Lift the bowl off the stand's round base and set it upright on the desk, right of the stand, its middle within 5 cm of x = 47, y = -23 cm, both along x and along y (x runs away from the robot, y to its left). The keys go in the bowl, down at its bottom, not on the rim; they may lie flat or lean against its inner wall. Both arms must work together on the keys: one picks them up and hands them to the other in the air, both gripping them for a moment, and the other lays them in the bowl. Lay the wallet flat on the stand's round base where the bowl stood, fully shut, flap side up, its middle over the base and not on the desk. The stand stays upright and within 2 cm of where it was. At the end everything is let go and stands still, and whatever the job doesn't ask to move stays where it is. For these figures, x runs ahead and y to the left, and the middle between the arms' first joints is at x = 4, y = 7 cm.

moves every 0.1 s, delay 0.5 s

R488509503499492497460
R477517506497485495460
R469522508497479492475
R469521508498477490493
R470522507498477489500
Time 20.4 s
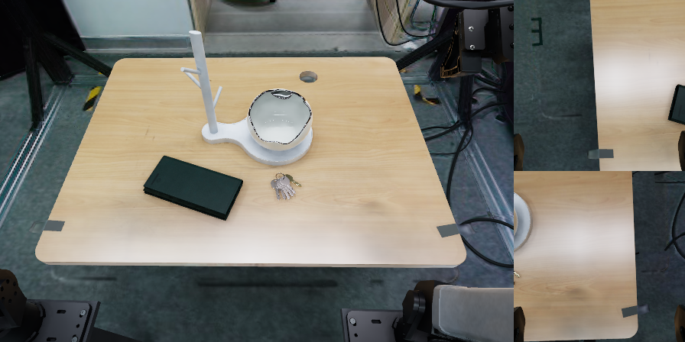C556 R574563330504589546600499493098 L401560339504585553600499494098

R470522507498476489500
R471522508498476489500
R471524510497476489500
R470526511496476489500
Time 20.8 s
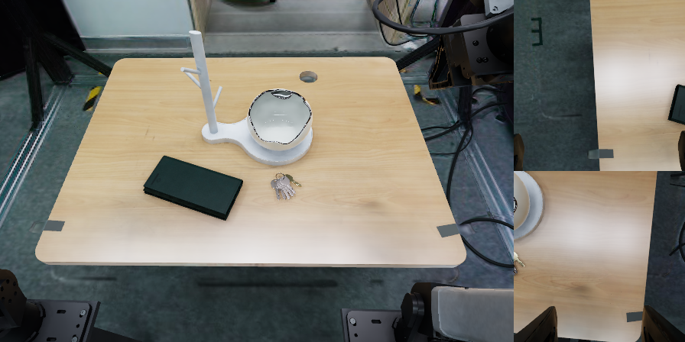C556 R564571332498591542599496513053 L401560339504585553600499494098

R470527510497476489500
R470526510497476489500
R470525509497476489500
R469525510497476489500
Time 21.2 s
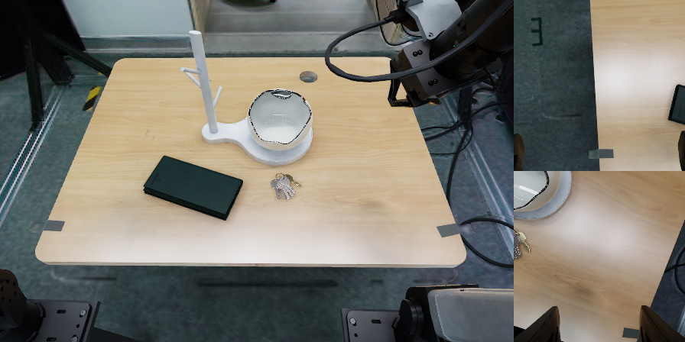C556 R553578334495592539591488540053 L401560339504585553600499494098

R469526510497475489500
R469526510498475489500
R469526511498475489500
R469526511498475489500
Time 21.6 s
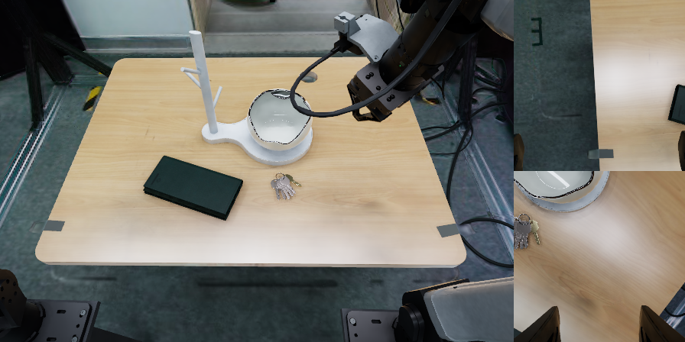C556 R543586337494594533576483563053 L401560339504585553600499494098

R469525512498475490500
R469519513499476491500
R471512514501478493500
R474506516503482495500
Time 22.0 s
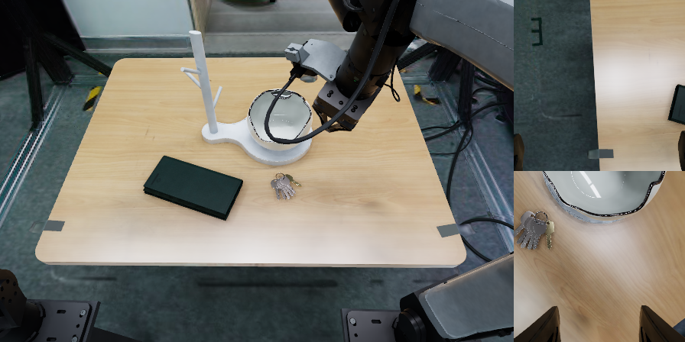C556 R532595340495596527555480581053 L401560339504585553600499494098

R483499514504488497500
R485499514504490498500
R485498513504491498500
R484500513503491498500
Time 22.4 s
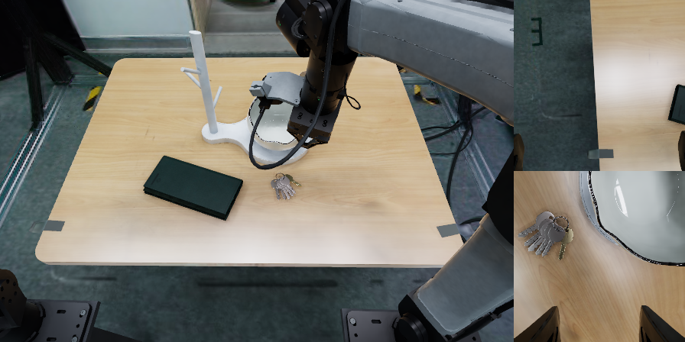C556 R523606341499598518531483594053 L401560339504585553600499494098

R485500512503492498500
R486499512503493499500
R487498511503493499500
R487497511504493499500
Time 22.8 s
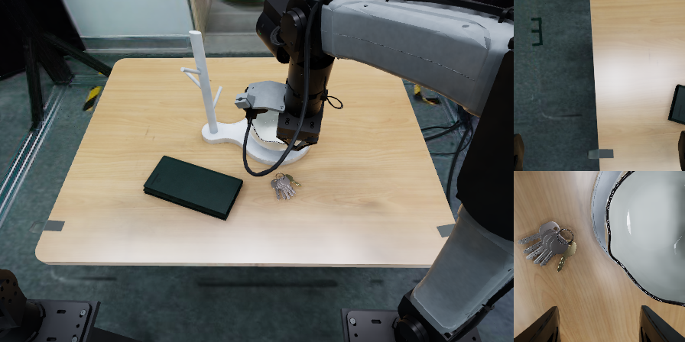C556 R519608342500598517519483597053 L401560339504585553600499494098

R486498511503493499500
R488496510504495499500
R491495510504497500500
R494494509504498500500
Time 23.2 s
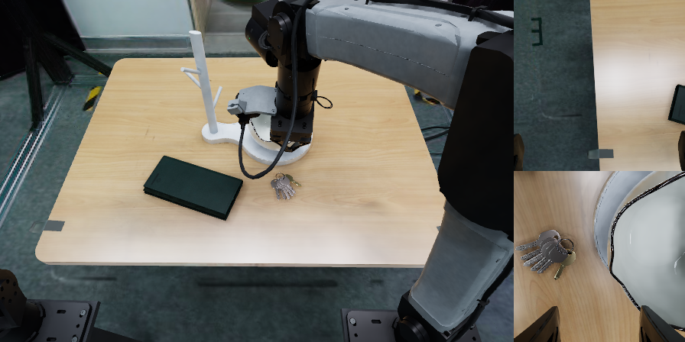C556 R516611343501599516512484598053 L401560339504585553600499494098

R494494509504499500500
R494494509504499500500
R494494509504499501500
R495495507503499501500
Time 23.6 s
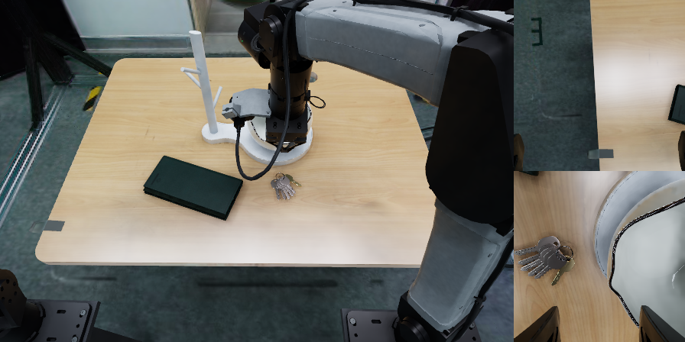C556 R514612344501599516507484599053 L401560339504585553600499494098

R497498504
R498499503
hold
hold
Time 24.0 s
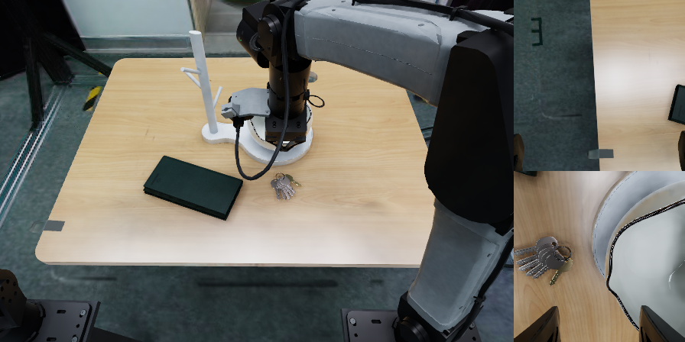C556 R514611345501598518506482598053 L401560339504585553600499494098

hold
hold
R498512501500502500500
R497521502
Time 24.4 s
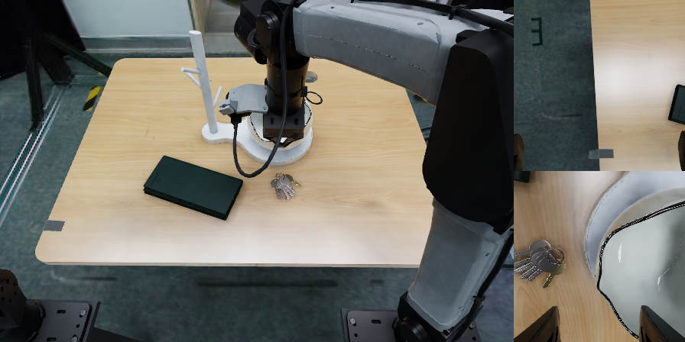C556 R513610346501598519506481598053 L401560339504585553600499494098

R499524499498503499500
R505529493496503497500
R507529493496503497500
R508528492496503498500
R508525492495502498500
R508522491495502498500
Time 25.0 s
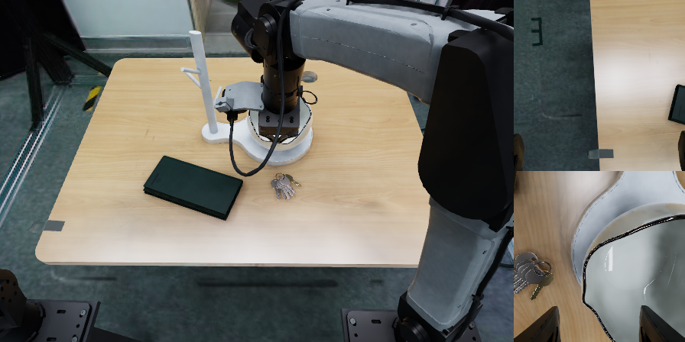C556 R511612349499597523506477597053 L401560339504585553600499494098

R508521492495502498500
R508521492496502498500
R509521492495502498500
R509521491495502498500
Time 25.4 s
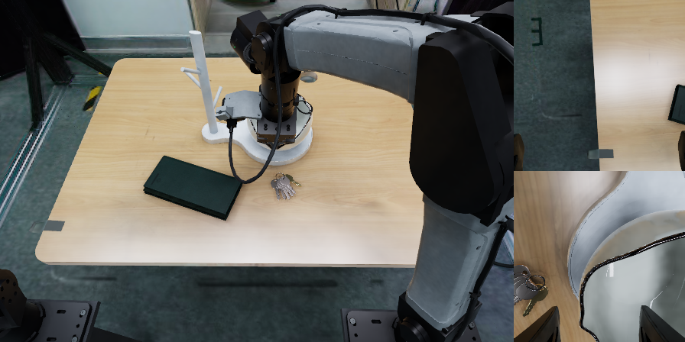C556 R510618350499597523506477597053 L401560339504585553600499494098

R509517491496502498500
R509515490496502498500
R509512491496502498500
R509511491496502498500
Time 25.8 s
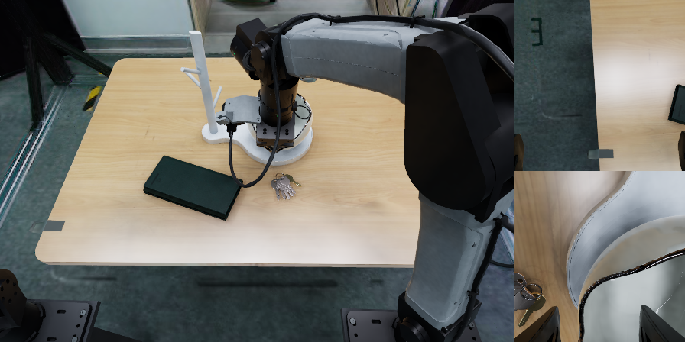C556 R510621351499597523506477597053 L401560339504585553600499494098

R509511491496502498500
R509511491496502498500
R507508493496502498500
R504505496
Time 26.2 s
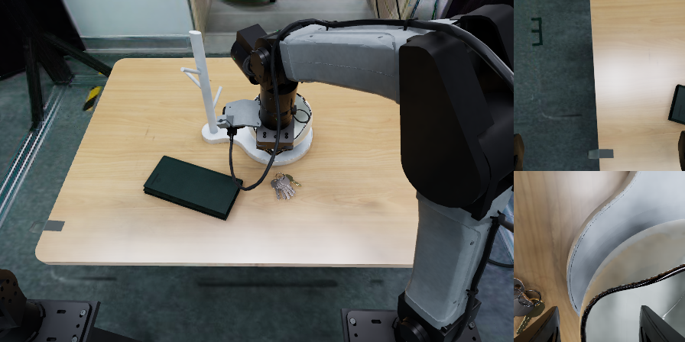C556 R510622351499597523506477597053 L401560339504585553600499494098

R503503498
R502502498
R502501499
hold
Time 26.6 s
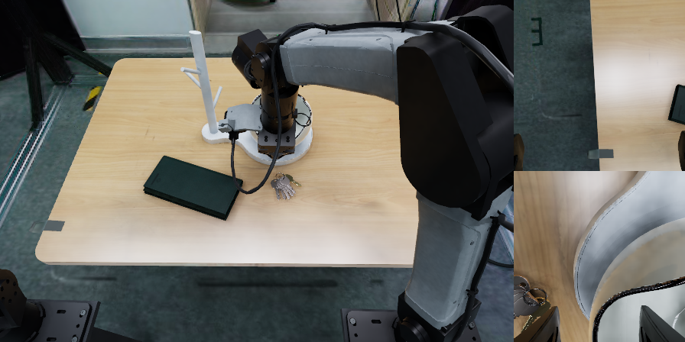C556 R511624349500598520506480598053 L401560339504585553600499494098

hold
hold
hold
hold
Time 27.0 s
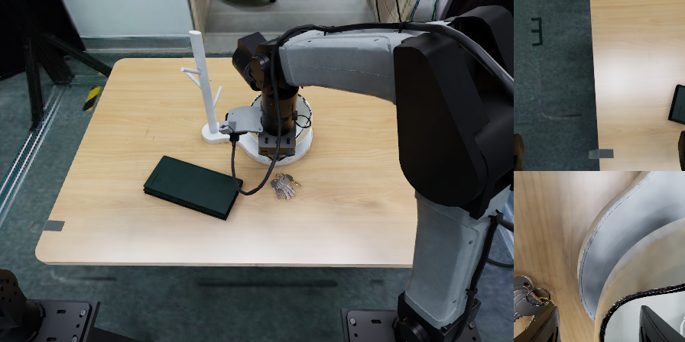C556 R512625348501598519507481598053 L401560339504585553600499494098

hold
R500499500501500501460
R499499500501500501460
R500499500501500501469
R499499499500500500487
R500499499500500500492
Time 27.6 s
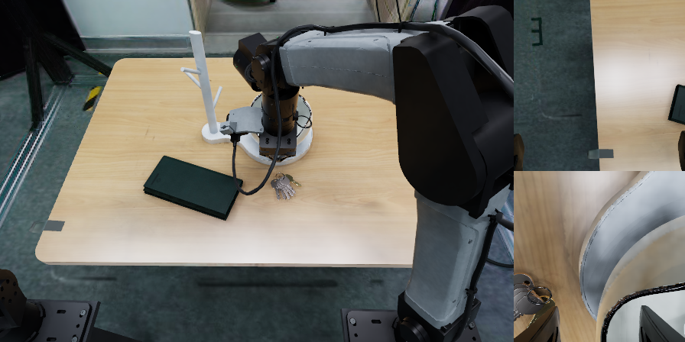C556 R512625348502598519508481598053 L401560339504585553600499494098

R500499499500500500492
R500499499500500500492
R500485499 L513507499500503500483
R500472499 L526515499499506500483
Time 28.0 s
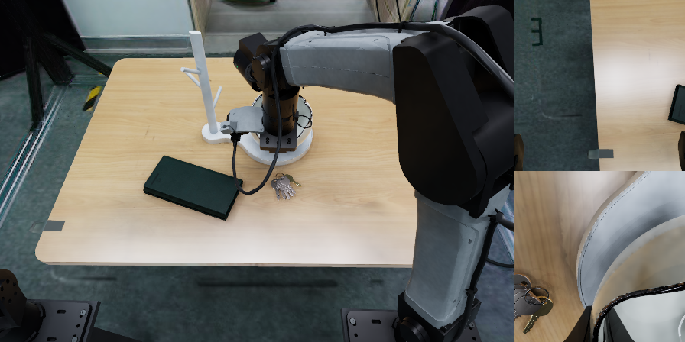C556 R512625349502598519508481598009 L401560339504585553600499494098

R498459502 L536519497499508500491
R493459510505500504492 L525511496501505500500
R495464521510505506492 L524510495502504501500
R501469526511510505492 L528512496502505501500
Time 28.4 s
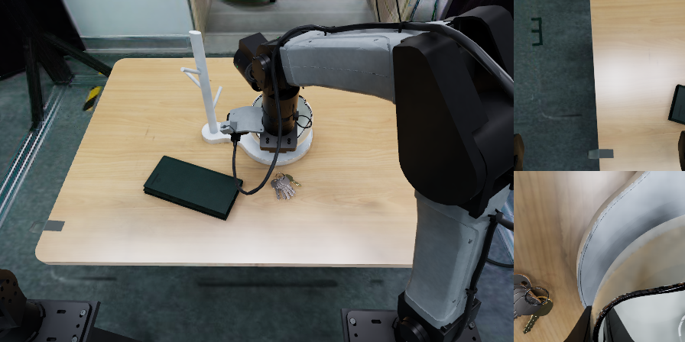C556 R512625348502598519508481598009 L401561339505585553600499493091

R510472526511515504492 L535517495501507501500
R507472525511512504492 L523511496500504500500
R508472525511513503492 L522511496500503500500
R510473525511514503492 L527513497501504500500
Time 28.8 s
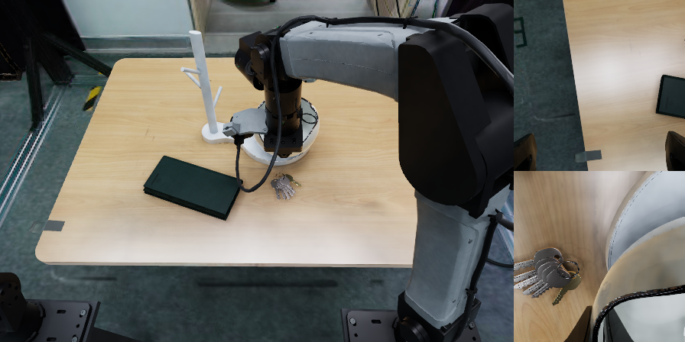C556 R514622343505599510508490599009 L412567339509586551599499483082

R514473527511516502492 L534518496501507500500
R511473525511513502492 L523512496501504500500
R511474525511513501492 L522511496501503500500
R512474526511514501492 L527512498501504500500
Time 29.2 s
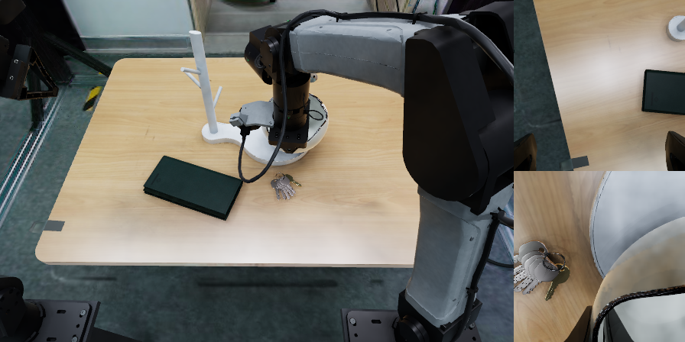C556 R518622345506599509520490597009 L422573338514586549597499474082

R516474528511517500492 L534517497501506501500
R512475527511514500492 L523513498500504501500
R513477527511514500492 L523517498499504501500
R514479526510514499492 L527518500499505501500
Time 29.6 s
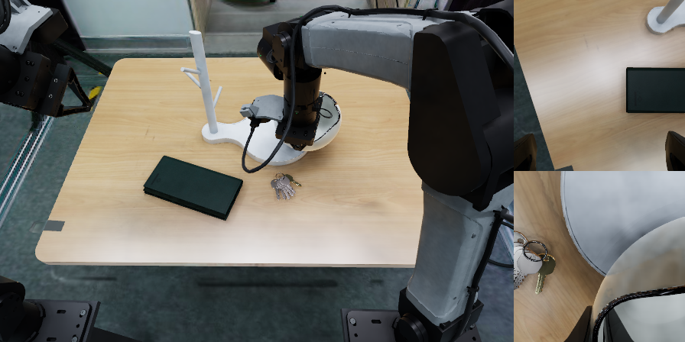C556 R523622347507599508534490594009 L433579337518587547594499466082

R518479527510516499492 L535523498499507501500
R514480526510513499492 L524518499499504501500
R515482526509513498492 L524518498499504501500
R516483526509514498492 L528517499500505501500
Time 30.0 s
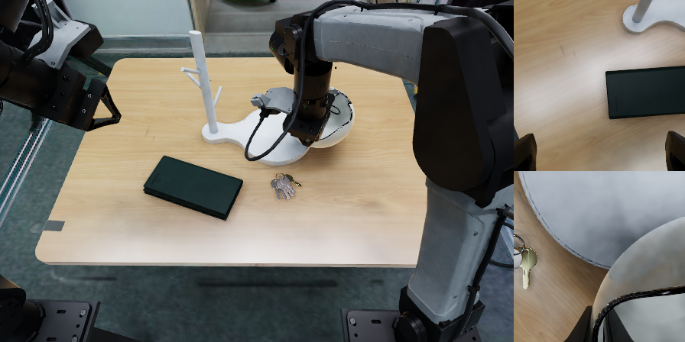C556 R528621349508599508547489587009 L443583335522586546591499458082

R519483528509516497492 L535522498499508502500
R516483525509513497492 L524519498498505502500
R517483526509514497492 L524518498499505502500
R518483526509515497492 L528518499500506501500
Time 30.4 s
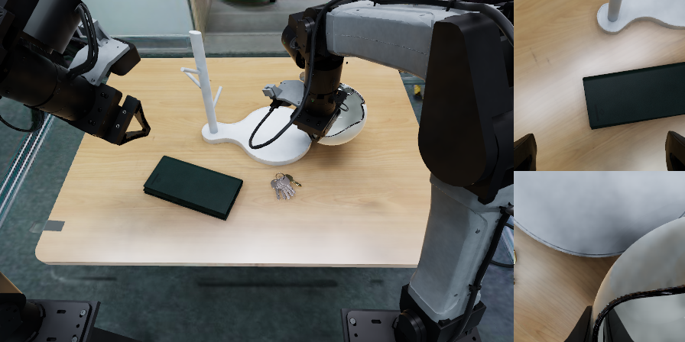C556 R532620351509599507559488580009 L453589334525587543587499451082

R521483527509517497492 L535522498499508501500
R518483525509513497492 L524519497498505502500
R518485524509513496492 L525519497498506501500
R519486525508514496492 L530518498499507500500
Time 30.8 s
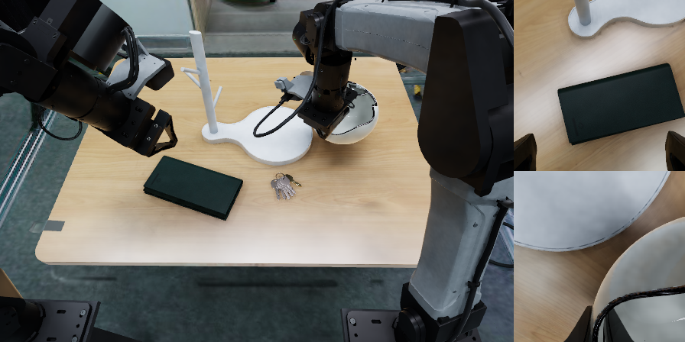C556 R537621353511599506570488571009 L463595334528587540583499444082

R523488526508516496492 L537522497499509500500
R520487524508513496492 L527516497499507501500
R516499522508510496492 L529513498500507500500
R512510521509507496492 L535511500501508499500
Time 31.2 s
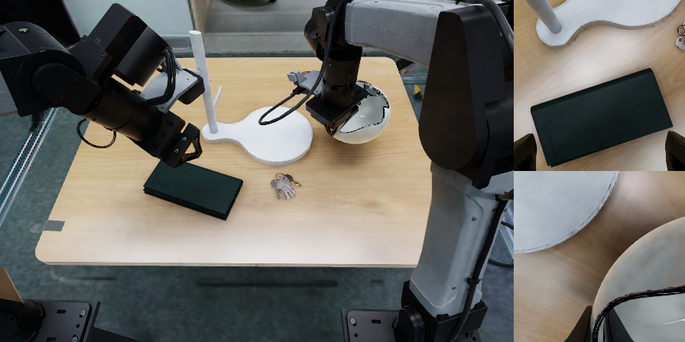C556 R541621356512599504579488560009 L472601333530588537578500437082

R511522520508507496492 L543514500500510499500
R512519510504505495492 L533507500501508499500
R512509506502504494492 L535505501501509497500
R510498508503502495492 L540505501501510496500
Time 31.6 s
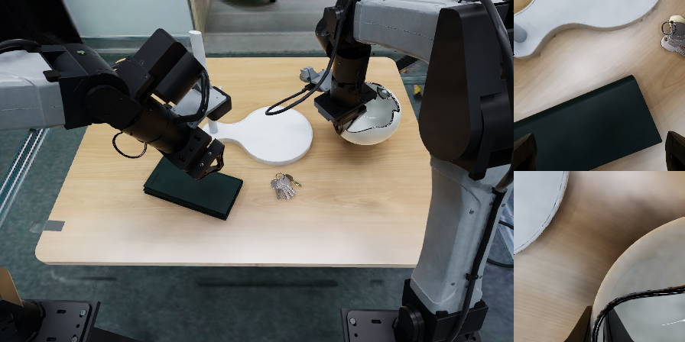C556 R546623357513599502587488549009 L480609332531589533573500432082

R510498508503502495492 L545509501501511497500
R510498508503501495492 L535508498500509498500
R510498508503501495492 L532505499500509498500
R509498507503501495492 L530501501501508497500
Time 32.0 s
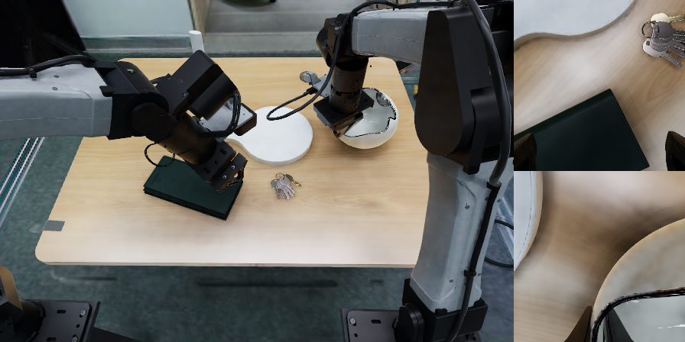C556 R547629361513599506589486544009 L489616330531590530568500427082

R508498506502501496492 L531501501501508496500
R504498504502500497492 L527501499500507497500
R501498504 L524500499500506497500
R500497503 L522498500501505497500
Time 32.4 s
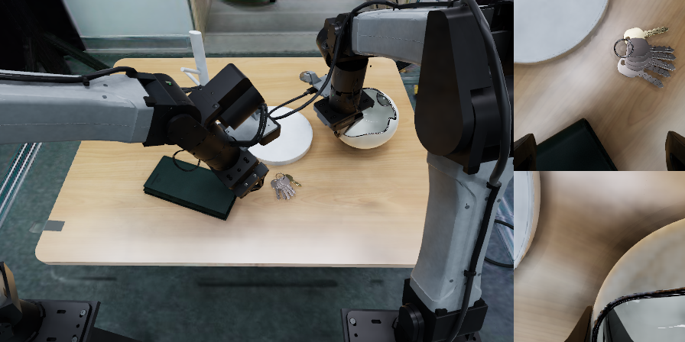C556 R547629361514599506589485543009 L499621330533591526562500421082

R498497502 L520497500501505497500
R498498502 L520497500501505497500
R498498502 L520497501500505497500
R498497502 L520498500500505497500
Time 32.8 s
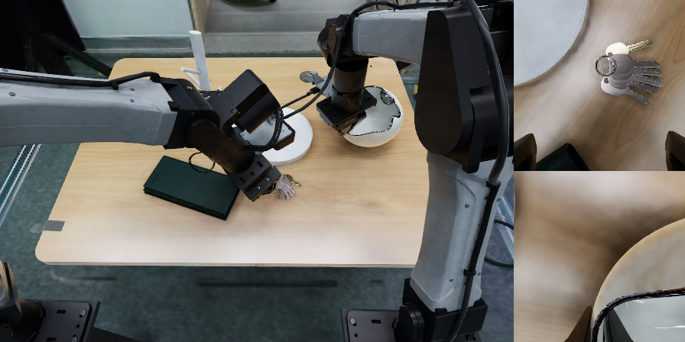C556 R549630362518598507589481542009 L504624330535590524558500418082

R498497502 L517497500500504497500
R498498502 L514496499501503497500
R498498502 L513494500501503497500
R498498501 L512493501501503497500
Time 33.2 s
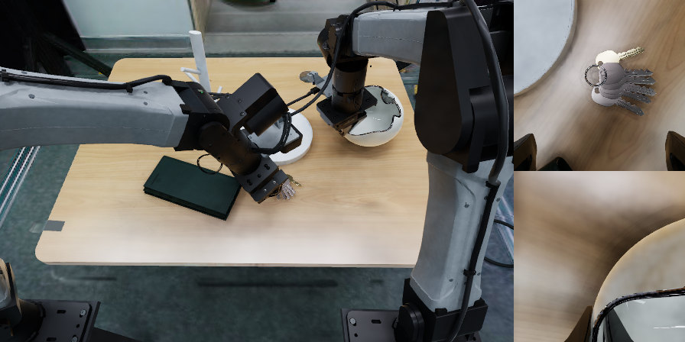C556 R550630362518598507588480542009 L507625329535591524556500417082

R498498501 L511494501501503497500
R498498501 L511494501501502497500
R499498501 L509495500500502498500
R499498501 L506497499
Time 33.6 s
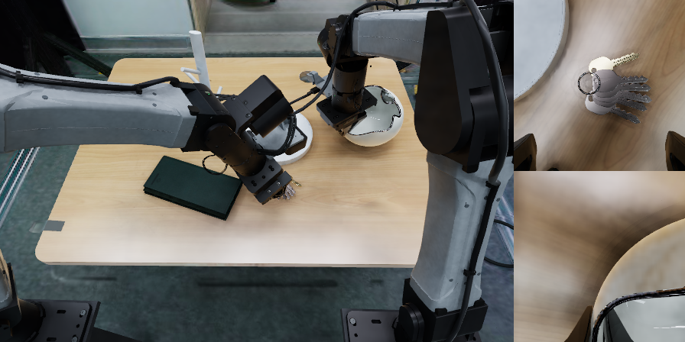C556 R550630362518598507588480542009 L509626329536590523555499416082

R499498501 L502499499
R499498501
R499498501
R499498501
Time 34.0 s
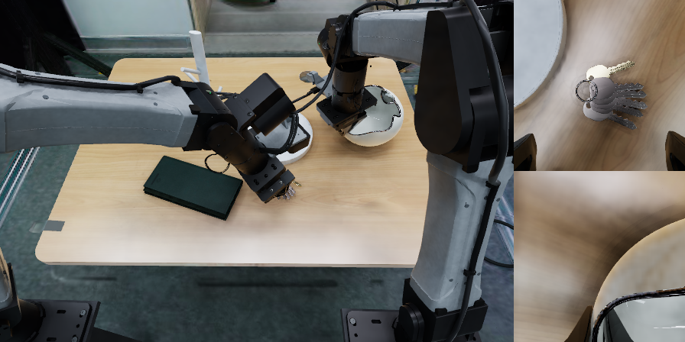C556 R550630362518598507588480542009 L511625330538590523554499416082

R499498501
R499498501
R499498501500500501532
R499498501500500501532
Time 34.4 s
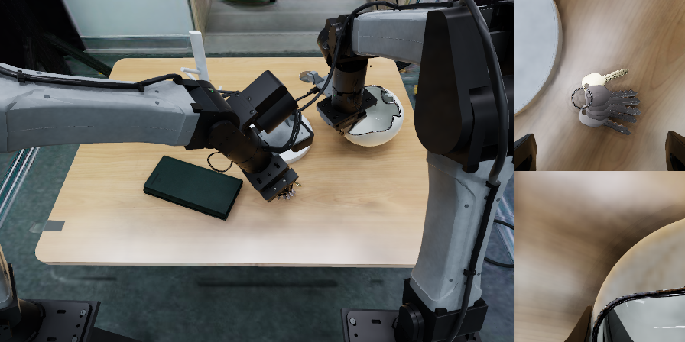C556 R550630362518598507588480542009 L512624329539589523553498415082

R499500499499500501522
R499504494
R499505494
R499505494
R499505494
R499504494
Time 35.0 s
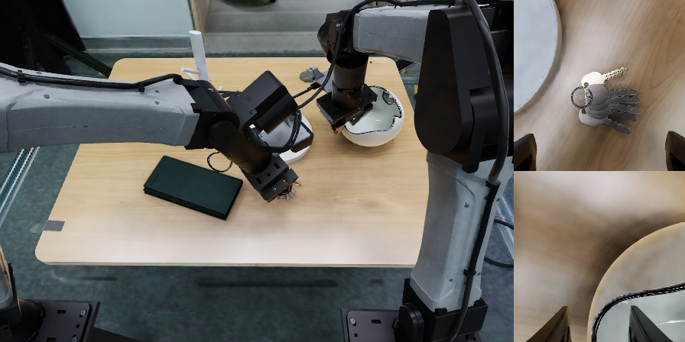C556 R550628364519598510588479542040 L511624329539589522553498415082

R496490493
R494475493
R493465498
R493453507506501502500 L506512501500503500500
R493450506507501502500 L510521502500505499500
R493453505506501502500 L513526502500507499500
R493468505506501502500 L509516501500506499500
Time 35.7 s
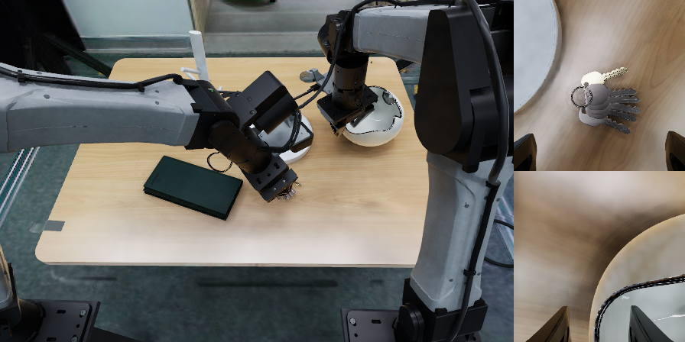C556 R550627360520598503588481544040 L511624329539589522553498415082

R501479505505501502500 L507510501500504499500
R507484502504501502500 L507506503
R511484501503501502500 L507506504
R513483501504500501500 L507506504
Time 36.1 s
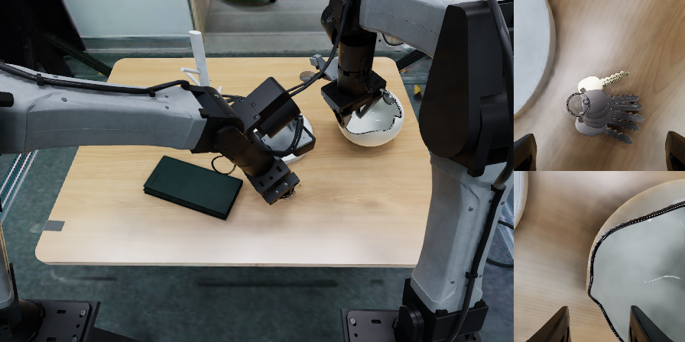C556 R550614360519598504588481543040 L514630330539590521550498413082

R512485501503500501500 L507504504
R510487501 L507501504
R509490500 L507500504
R509489501 L507500504
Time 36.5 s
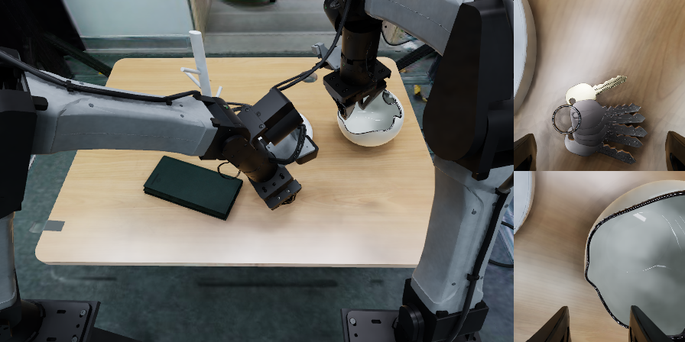C556 R551611360519598506588481543040 L515634330539590519547498412082

R509488501503500501500 L507501504
R507489501503500501500 L506502503
R504491501 L505502502
R502493500 L503502502
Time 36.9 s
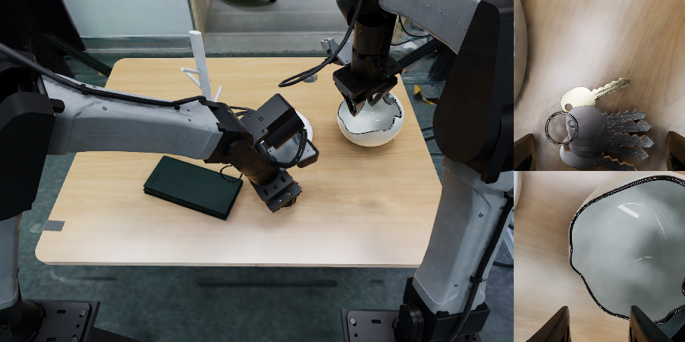C556 R554609360519598506588481542040 L515637330539590519547498412082

R501494500 L503502501
R501494500 L503502501
R501494500 L502502501
R501494500
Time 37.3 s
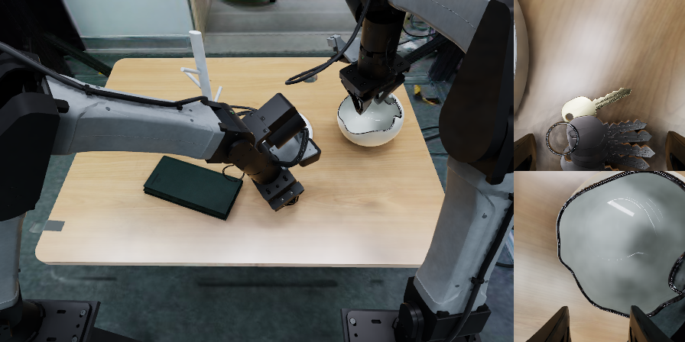C556 R557607360519598507588480542040 L516637331540590519547498412082

R501496500
L499502499
L499502499
L499502499
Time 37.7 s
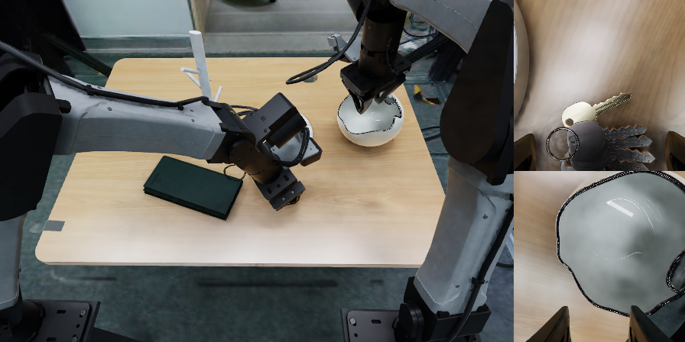C556 R557607360518598508588480543040 L517636331541589520547498412082

L499502499
L499502499
L499502499
L499502499
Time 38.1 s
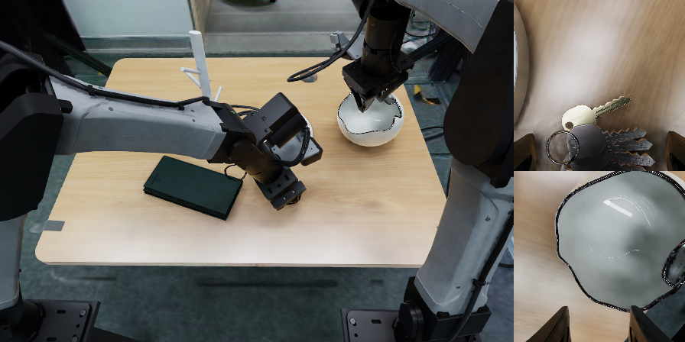C556 R557606359518598508589480542040 L517636331541589520547498412082

L499502499500500501495
L499502499500500501495
L499501499500500501495
L499501499500500501495
L499501499500500500495
L499501499500500500495
L499501499499500500495
L499501499499500501495
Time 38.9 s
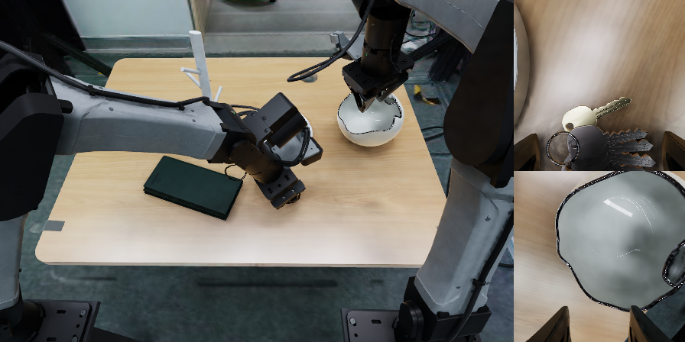C556 R557606359518598508589480542040 L517637331541589520547498412077

L499501499499500500495
L499501499500500500495
L499501499499500500495
L499501498499500501495
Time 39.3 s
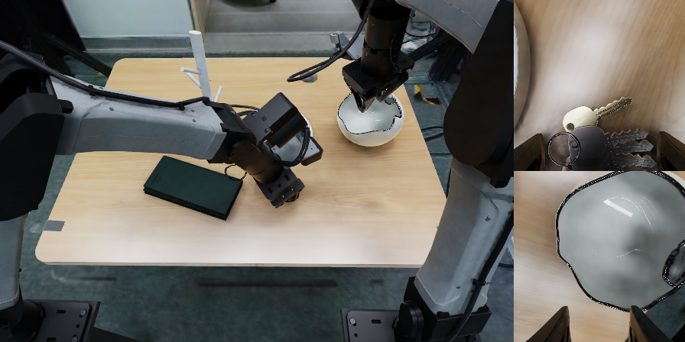C556 R557606359518598508589480542040 L518637332541589520547499412069

L499501498499500501495
L499501499500500500495
L500500500500500500495
L499501499499500501508
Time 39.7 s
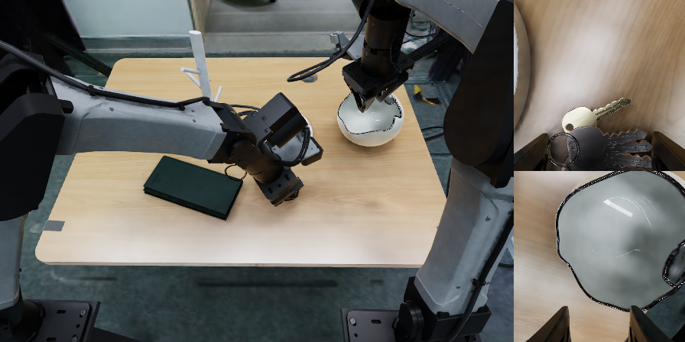C556 R557606359518598508589480542040 L518637332541589520547499412063

hold
hold
hold
R497499495498501505494 L500485500
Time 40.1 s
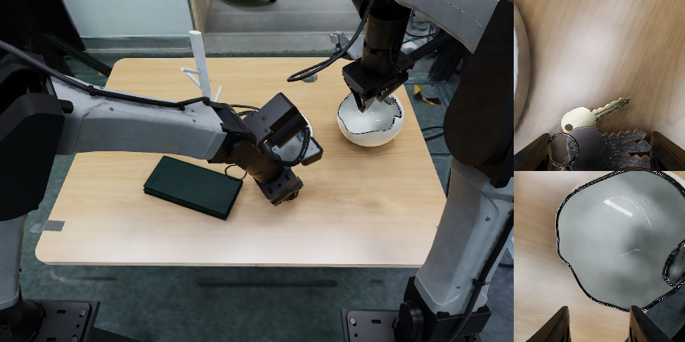C556 R557606359518598508589480542040 L518637332541589520547499412063

R493498490497502509494 L500470500
R490496488496503513500 L503456502
R490496491498503511500 L507455506504499495500
R488495490498503513500 L510442509507499492500
R487494488498504514500 L507431508508499491500
